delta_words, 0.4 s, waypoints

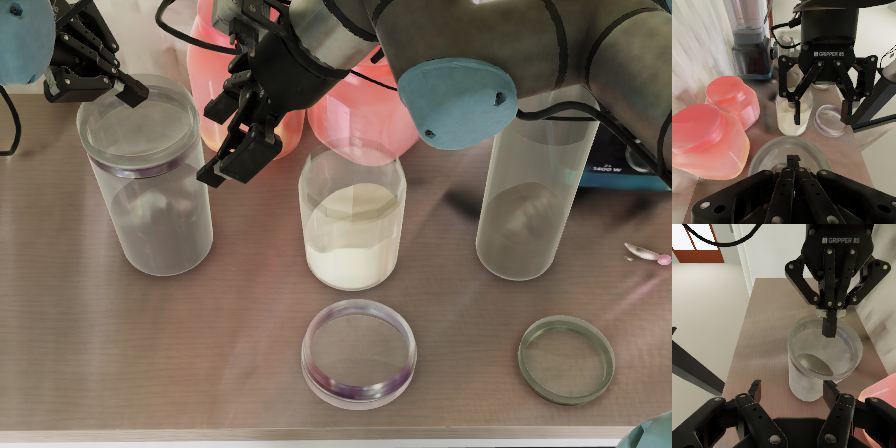R -123 639 581, -63 78 -1, -1 0 100, 76. L -202 618 634, 63 78 0, 0 -1 -100, 0. Camera 861, -1 79 61, 100 1 0

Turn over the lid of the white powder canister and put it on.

R right 0 L up 4 tipaway 0
